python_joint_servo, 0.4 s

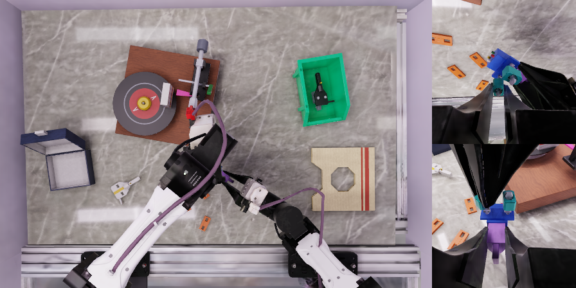R joints 38 96 20 68 -21 -1, 269 -17 98, 50 86 -12, 86 -51 -2, 20. L joints -40 119 110 -76 3 -47, 282 20 131, 4 -11 -99, 11 -99 12, 13. Camera 359 1 856, 0 1 -100, 0 -100 -1
right.servo_j([0.656, 1.669, 0.347, 1.183, -0.371, -0.025])
right.gripper.move(0.020)
left.servo_j([-0.702, 2.077, 1.924, -1.322, 0.060, -0.820])
left.gripper.move(0.013)

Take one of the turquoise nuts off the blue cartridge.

right.gripper.move(0.000)
left.servo_j([-0.721, 2.103, 1.974, -1.317, 0.100, -0.419])
left.gripper.move(0.000)
